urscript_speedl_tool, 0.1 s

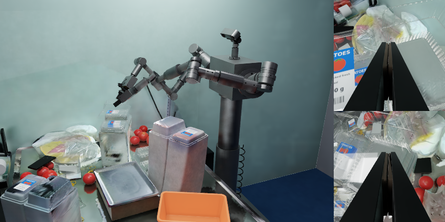R -316 611 1925, -52 72 -47, -41 27 87, 0. L -314 616 1807, -76 63 17, 27 6 96, 0. Camera 969, 0 34 94, 100 0 0

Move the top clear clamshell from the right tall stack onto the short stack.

speedl(in_tool([0.000, 0.000, 0.000, 0.00, 0.00, 0.00]), a=5) # right
rq_move(255) # right
speedl(in_tool([0.000, 0.000, 0.000, 0.00, 0.00, 0.00]), a=5) # left
rq_move(255) # left
